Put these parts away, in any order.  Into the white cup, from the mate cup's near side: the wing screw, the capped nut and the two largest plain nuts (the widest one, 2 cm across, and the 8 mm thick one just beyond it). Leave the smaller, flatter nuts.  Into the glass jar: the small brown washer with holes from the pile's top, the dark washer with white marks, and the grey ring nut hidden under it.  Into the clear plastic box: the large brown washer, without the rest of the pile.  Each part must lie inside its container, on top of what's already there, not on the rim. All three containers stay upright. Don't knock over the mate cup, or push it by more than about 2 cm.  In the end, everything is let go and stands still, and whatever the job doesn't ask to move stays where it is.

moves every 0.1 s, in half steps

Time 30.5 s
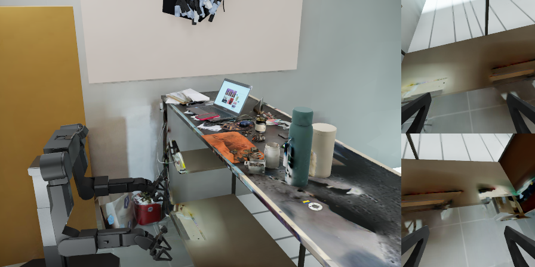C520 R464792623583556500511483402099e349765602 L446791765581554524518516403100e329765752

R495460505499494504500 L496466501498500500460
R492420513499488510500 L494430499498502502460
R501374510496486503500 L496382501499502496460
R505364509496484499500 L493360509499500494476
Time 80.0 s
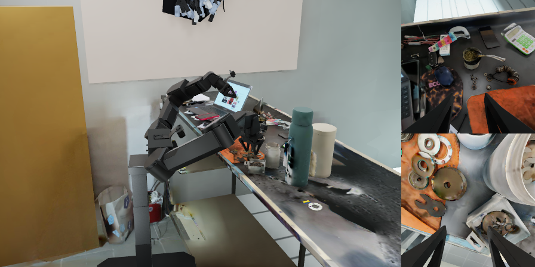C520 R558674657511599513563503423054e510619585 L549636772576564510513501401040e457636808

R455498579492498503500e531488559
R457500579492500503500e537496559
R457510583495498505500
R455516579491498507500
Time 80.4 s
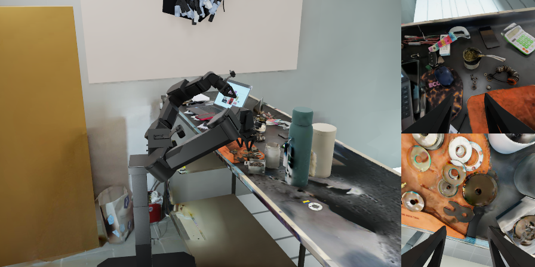C520 R552674670507599508559502419054e516617596 L549636772576564510513501401040e457636808

R455510579491500505500
R458510577493502505500e541512570
R473506551e539524539
R473514549499496506500
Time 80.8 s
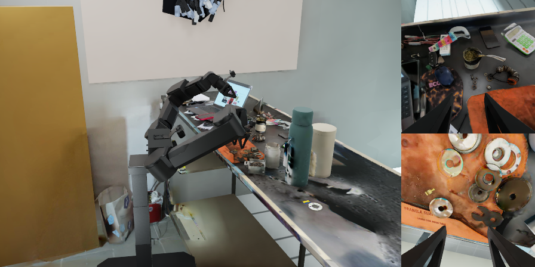C520 R546677681504600504556501417054e522618607 L549636772576564511513501401040e457636808

R476510541495502505500
R471508553495500505500
R481504540e521512539
R488510527498500502500e523522525
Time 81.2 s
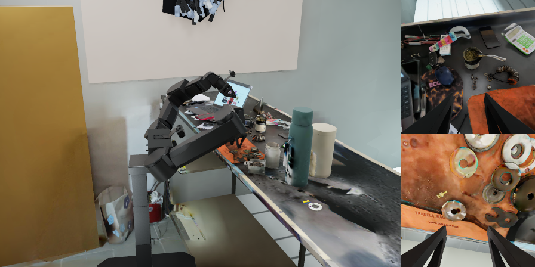C520 R543678686502600501554500416054e524619614 L549636772576564511513501401040e457636808

R489516523
R487516522
R487512522
R487512520
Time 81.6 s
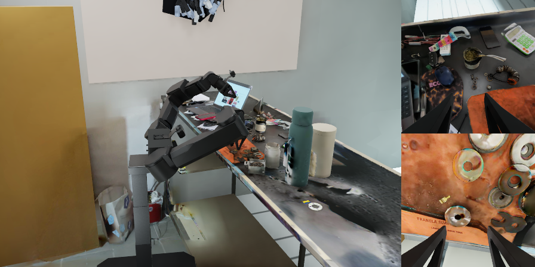C520 R543681688501600501552501415054e527622616 L549636772576564511513501401040e457636808

R485512520498496502500
R483512520
R487510518e514514518
R488506515e510512513
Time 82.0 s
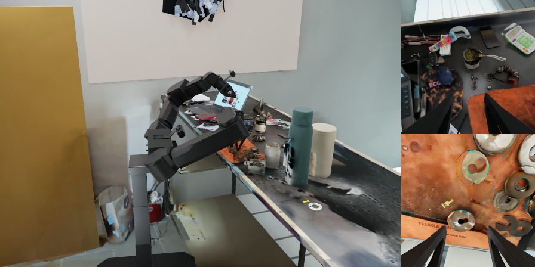C520 R542683690501600500552500414054e529623618 L549636772576564511513501401040e457636808

R486506512
R487500510
R487500510
R487500510
R487500510
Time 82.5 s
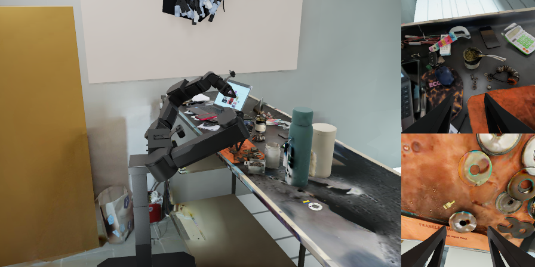C520 R542683691500600500552500415054e529624618 L549636772576564511513501401040e457636808

R489500507
R494500503
hold
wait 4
R498508500
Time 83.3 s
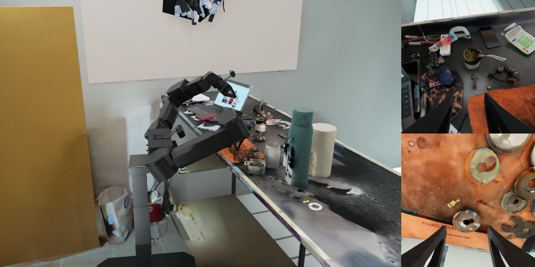C520 R541684691500600500554500416054e530624619 L549636772576564511513501401040e457636808

R496514497
R494516497500502502500
R496520497
R500520498
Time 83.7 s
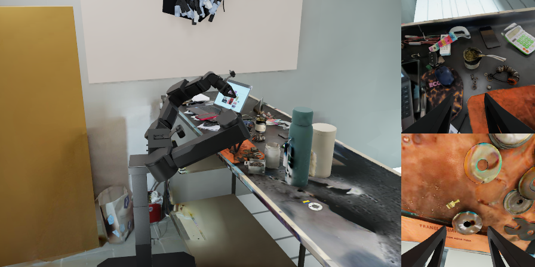C520 R540686691500600500553500415054e530625619 L549636772576564511513501401040e457636808

R502520498
R502516498
R504514499
R504510499
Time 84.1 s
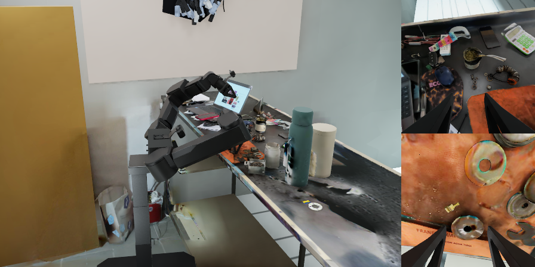C520 R540688691500600500553500415054e531627619 L549636772576564511513501401040e457636808

R504508499
R504508499
R504506499
R502504498
hold
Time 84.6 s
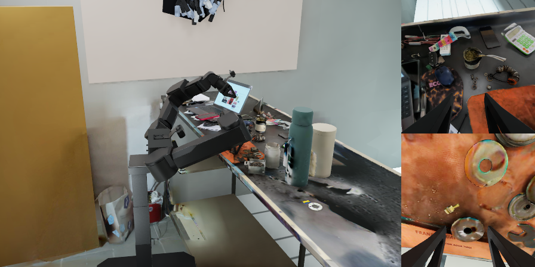C520 R540688691499600500553501415054e532627619 L549636772576564511513501401040e457636808

hold
R502502498500500500478
R502502498500500500478
R502502498500500498488
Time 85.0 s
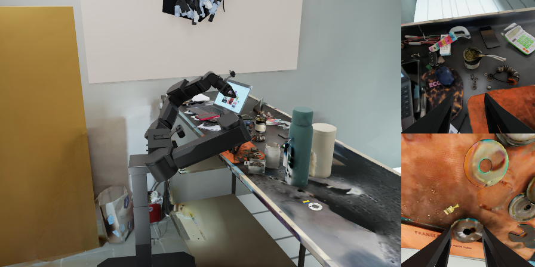C520 R540689691499600500553501415038e532627619 L549636772576564511513501401040e457636808

R502500498500500498494
R500500498500500500494
R500500498500500500494
R500496500500500500504
R500490500
R502466498500502498500
R504444499501506496500
R519426492503510490500
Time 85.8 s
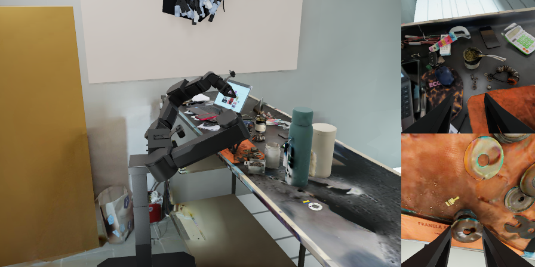C520 R540684690500600499553499415038e529624618 L549636772576564511513501401040e457636808

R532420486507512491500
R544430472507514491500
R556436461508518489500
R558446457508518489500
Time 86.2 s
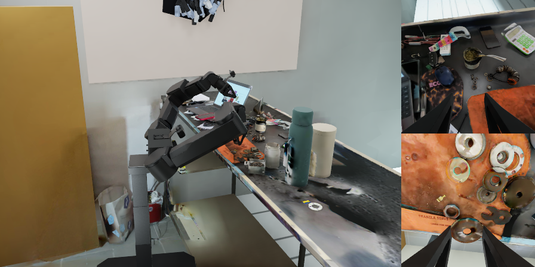C520 R545674686505600501548498412038e525619614 L549636772576564511513501401040e457636808

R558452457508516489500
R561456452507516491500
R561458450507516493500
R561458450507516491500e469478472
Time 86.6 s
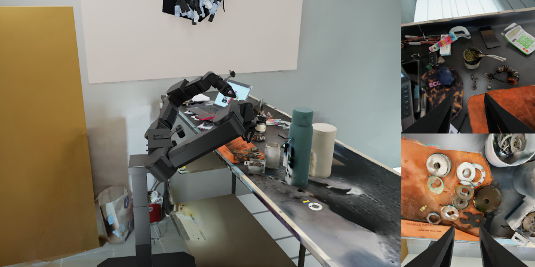C520 R557668677511599503541498409032e522618607 L548636772576564511513501401040e457636808

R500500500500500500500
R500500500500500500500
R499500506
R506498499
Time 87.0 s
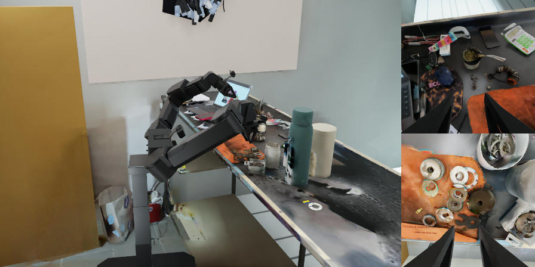C520 R558668676511599503541498409032e520616607 L549636772576564511513501401040e457636808

R502496502
R502496500
R499500504500486500522
R495504507500470500522
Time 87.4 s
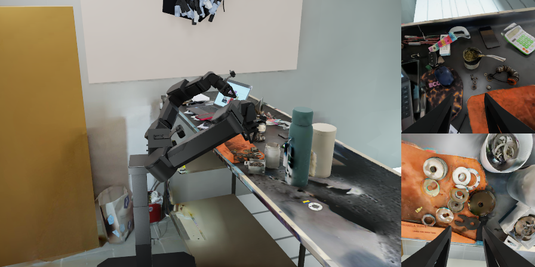C520 R558668677512599503548497412046e520616606 L549636772576564511513501401040e457636808

R493510505500466502513
R492508501500466502500
R490506503500466502500
R487506504500466502500e497500492
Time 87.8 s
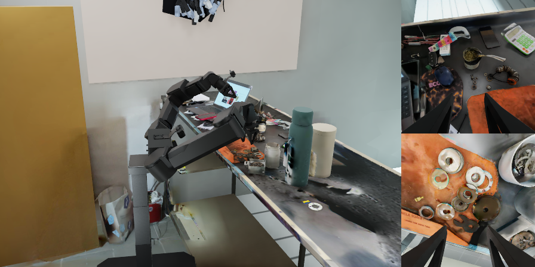C520 R557670679510599505570497429052e522619604 L549636772576564511513501401040e457636808

R490508503498466502500e495496493
R490508497496468501500
R492500501500466500500
R494502501500466500500
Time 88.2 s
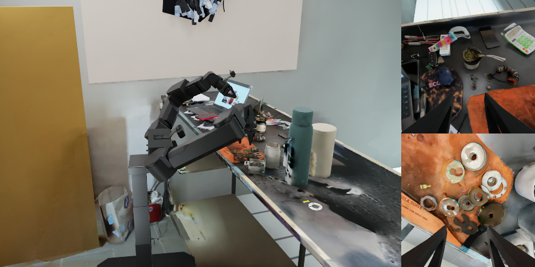C520 R554673680508600505587496451052e522620604 L549636772576564511513501401040e457636808

R496506503500468502500e498498500
R495506505500468502500e494492503
R498502500498470500500
R499494506500468498500
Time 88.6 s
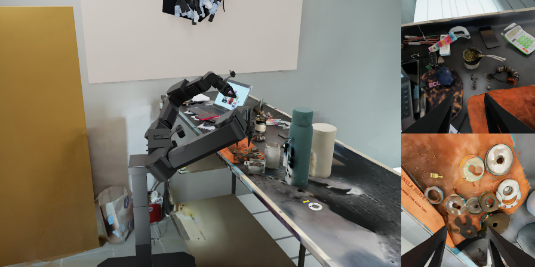C520 R552675681505600505597496476052e523620604 L549636772576564511513501401040e457636808

R499498508500468500500e496492512
R499504510500468502500e496488518
R501504506496470499500
R498496514498468498500
